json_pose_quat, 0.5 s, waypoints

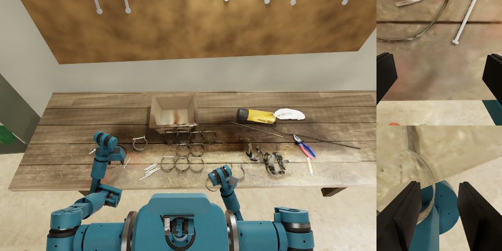R 340 -231 48, 12 -6 -99, -39 -92 0, 31. L 465 405 97, 1 -2 -100, -1 -100 2, 72. Camera -106 -16 1303, 57 -1 -82, -1 -100 1
{"right": {"position": [0.340, -0.231, 0.048], "rotation": [0.016, 0.977, -0.200, 0.067], "gripper": 0.031}, "left": {"position": [0.465, 0.405, 0.097], "rotation": [0.009, 1.000, -0.006, 0.006], "gripper": 0.072}}

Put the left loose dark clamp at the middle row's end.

{"right": {"position": [0.341, -0.227, 0.032], "rotation": [0.016, 0.977, -0.199, 0.068], "gripper": 0.030}, "left": {"position": [0.463, 0.405, 0.095], "rotation": [0.010, 1.000, -0.006, 0.005]}}
